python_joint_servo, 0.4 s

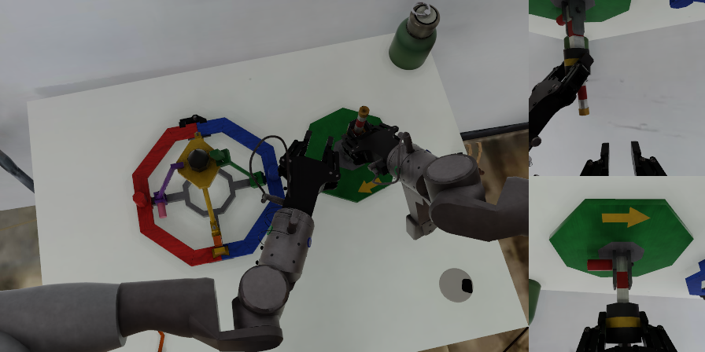R joints 82 67 -106 -118 -79 -20 38, 472 -200 100, 67 19 -71, -27 96 0, 38. L joints -64 24 95 -118 105 -5 -66, 433 -108 208, 84 -47 -26, 48 87 0, 25. Camera 156 33 960, 31 -6 -95, -21 -98 0
right.servo_j([1.426, 1.170, -1.858, -2.060, -1.372, -0.349, 0.664])
right.gripper.move(0.038)
left.servo_j([-1.117, 0.419, 1.658, -2.056, 1.837, -0.085, -1.155])
left.gripper.move(0.025)

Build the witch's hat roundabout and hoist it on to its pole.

right.servo_j([1.402, 1.158, -1.872, -2.043, -1.393, -0.322, 0.655])
right.gripper.move(0.000)
left.servo_j([-1.104, 0.416, 1.638, -2.047, 1.842, -0.103, -1.142])
left.gripper.move(0.026)
